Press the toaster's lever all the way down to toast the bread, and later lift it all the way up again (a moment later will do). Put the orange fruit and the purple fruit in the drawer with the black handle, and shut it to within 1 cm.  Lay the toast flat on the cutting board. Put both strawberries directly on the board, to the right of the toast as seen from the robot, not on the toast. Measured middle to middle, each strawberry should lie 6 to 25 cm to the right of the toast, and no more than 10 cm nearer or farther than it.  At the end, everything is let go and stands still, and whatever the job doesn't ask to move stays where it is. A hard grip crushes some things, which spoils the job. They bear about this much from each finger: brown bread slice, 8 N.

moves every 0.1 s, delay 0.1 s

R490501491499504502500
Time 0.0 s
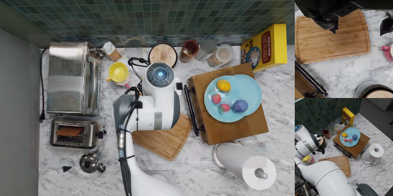C587 R502696258495599487578496438083e510602149

R480502483499508503500
R465504469499514506500
R456504462499518507500
R452507457498520509500
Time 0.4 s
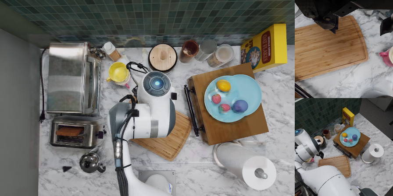C587 R491698249487598486568498426083e509601142

R452506459498520508500
R452507460498522509500
R451507461498524510500
R452509463498525511500
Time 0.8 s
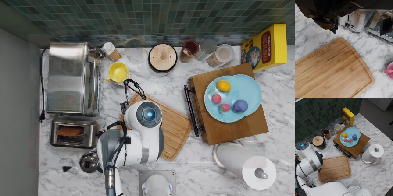C587 R471700232470595489541502409083e509599125

R453509465497524510500
R452510468498518507483
R451510470499514506483
R457511477499512505485
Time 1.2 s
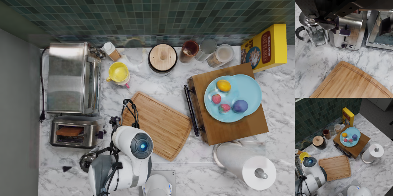C587 R451704217456590496511501401076e510601110

R465510483500511505495
R476507490500509503500
R482505493500507502500
R492502497500503501500
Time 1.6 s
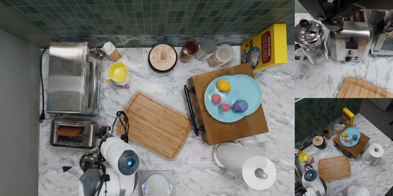C587 R437707210451587502496500400066e510602104

R497500500
hold
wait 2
R500512500
R499524500499501501500
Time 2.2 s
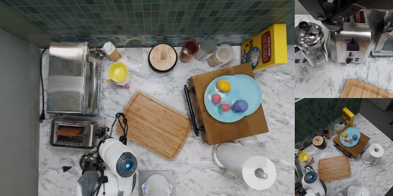C587 R436708210450587503494500400066e510602104

R497537500
R495540500
R494534500
R494528501
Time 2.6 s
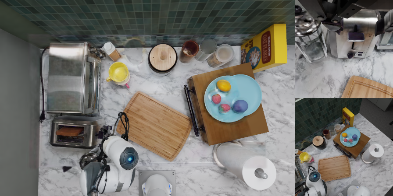C587 R435723209450587502494499400066e508600113

R494518502
R495513501
R497505501501500500460
R498501501501500500460
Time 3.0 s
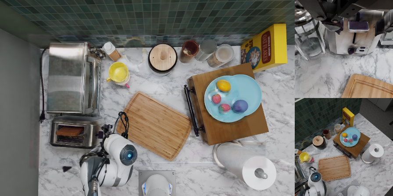C587 R434730210450586502494499400064e506599120

R499499500500500500460
R499500500500500501460
R499500500500500500460
R499500500500500500460
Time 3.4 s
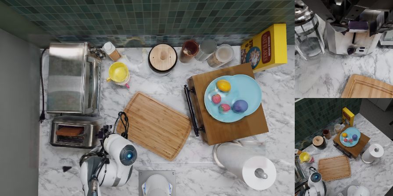C587 R433731210450586503494500400044e506599121

R499500500500500500460
hold
R499512500
R499524500
R500534500
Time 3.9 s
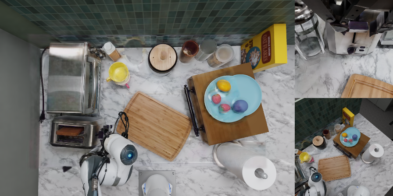C587 R433733210449586503494500400044e505599123

R500534500
R500525500
R500518500
R500509500
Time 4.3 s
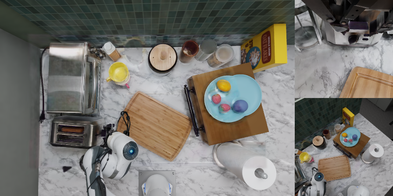C587 R433745210450586503494499400044e501600134

R500505500
R500504500
R500505500
R500504500
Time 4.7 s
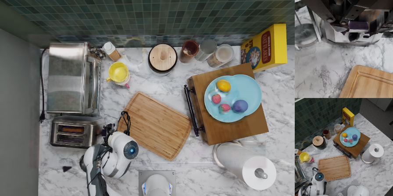C587 R433747210449586503494499400044e500601137

R500504500
R500504500
R500504500
R500504500
R500504500
R500504500
R500504500
R500504500
R500504500
R500494500
R500484500
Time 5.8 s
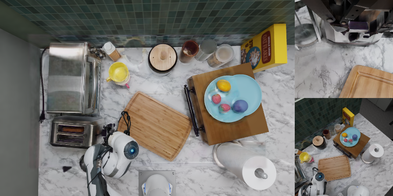C587 R433747210449586503493500400044e501600136

R500472500
R500466499
R500470500
R500475500
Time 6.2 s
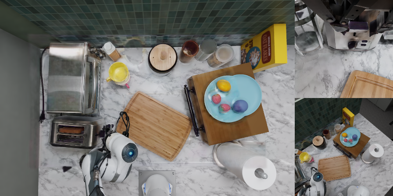C587 R433737210449586503493500400044e504599127

R500484500
R500488500
R500493500
R500493500
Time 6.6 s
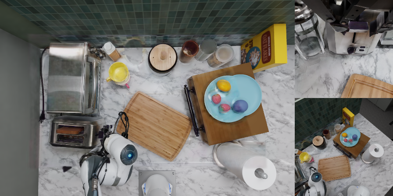C587 R433731210449586503493500400044e506599121

R500496500
R500497500
R500498500500500500514
R500498500500500500512
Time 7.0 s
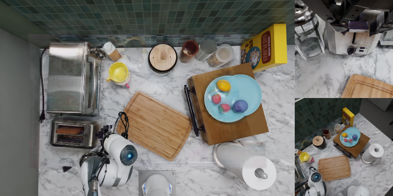C587 R433731210450586503493499400044e506599121

R500498500500500500512
R500498500500500500507
hold
hold
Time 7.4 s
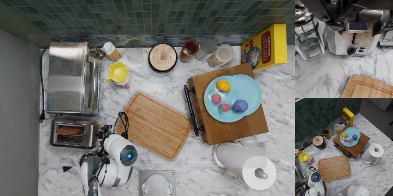C587 R433730210449586503493500400056e506599120

hold
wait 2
R503489499
R507477499
R506458499500500498500
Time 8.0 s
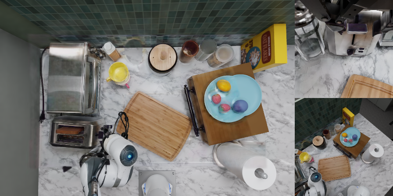C587 R434727210449586503493500400056e507600118

R504450498499500497500
R490447500499500494500
R480450503499500492500
R466464507499500490500
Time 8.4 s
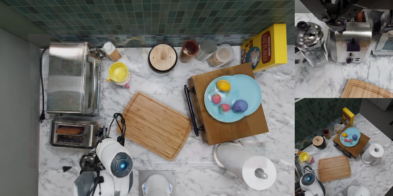C587 R431704210456590503493500400056e508601106

R460474510499500491500
R454491514499500492500
R451498516499501492500
R456502513499501493500
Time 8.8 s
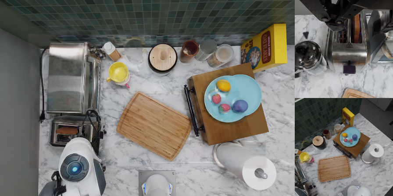C587 R416697214466594502493500400056e503600113

R462501512500500494500
R475501508500500496500
R481501505
R491500502
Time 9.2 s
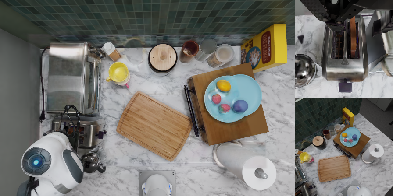C587 R403698218474596502492500400056e498600128

R496500501
hold
hold
hold
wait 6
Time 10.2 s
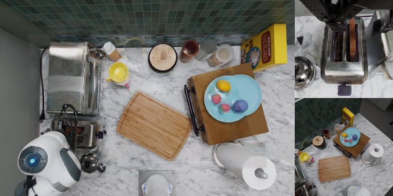C587 R401698218474596502492500400056e498600130

R494511499500499499500
R489523499
R487531500
R490530502500499500500
R495521500
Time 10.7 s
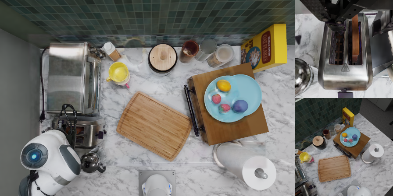C587 R397707218474597501494499400056e496601136

R496515500
R500507500501500500460
R500502500501500500460
R501500500500500499462
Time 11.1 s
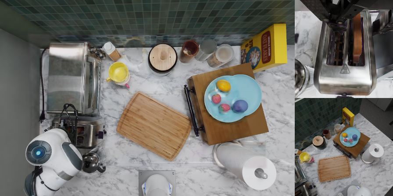C587 R395712218474597501494499400049e495602140

R501500499500500499472
R501500499500500500481
R500500500500500500489
hold
